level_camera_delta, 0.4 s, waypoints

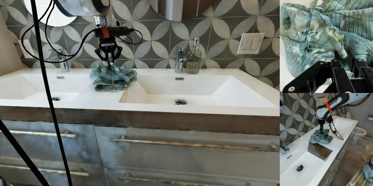R -150 176 679, 2 100 3, -93 3 -38, 14. Camera 264, -1 44 90, 100 3 0

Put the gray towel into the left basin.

R480395500497506503486
